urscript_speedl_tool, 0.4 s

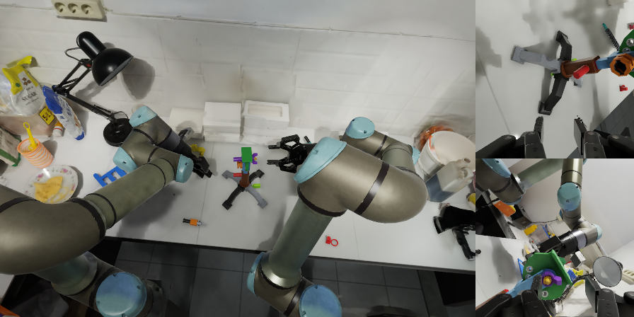R 130 800 556, -100 -1 -4, -1 -86 51, 53. L -103 883 524, 58 79 -17, 71 -60 -36, 38. Camera 1053, 1 83 56, 100 -2 0

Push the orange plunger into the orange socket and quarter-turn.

speedl(in_tool([0.000, 0.000, 0.000, 0.00, 0.00, 0.00]), a=5) # right
rq_move(103) # right
speedl(in_tool([-0.109, -0.118, 0.039, -0.28, -0.07, -1.40]), a=5) # left
rq_move(143) # left
